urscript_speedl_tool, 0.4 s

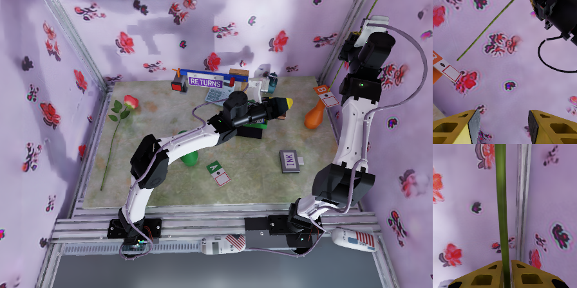R 419 457 646, 25 3 97, 97 -2 -25, 4. L 218 603 516, 95 -9 30, 14 -73 -67, 39. Camera 942, -2 86 51, 100 2 0

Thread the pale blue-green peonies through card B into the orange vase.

speedl(in_tool([-0.021, 0.003, 0.019, 0.01, -0.01, 0.01]), a=5) # right
rq_move(255) # right
speedl(in_tool([-0.042, -0.033, 0.038, 0.13, 0.02, 0.00]), a=5) # left
rq_move(144) # left
